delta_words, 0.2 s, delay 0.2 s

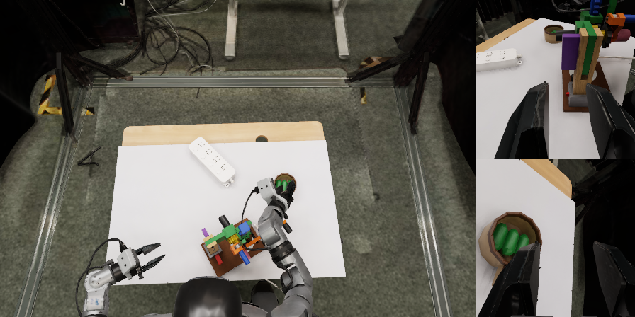R 149 1031 335, 37 49 79, 70 -70 11, 42. L -229 978 122, 84 25 49, 50 0 -86, 28. Camera 1196, -1 92 38, 100 1 0

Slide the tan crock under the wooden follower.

R down 21 near 9 tipnear 5 cw 9 tipleft 17 close 1 L right 0 close 1
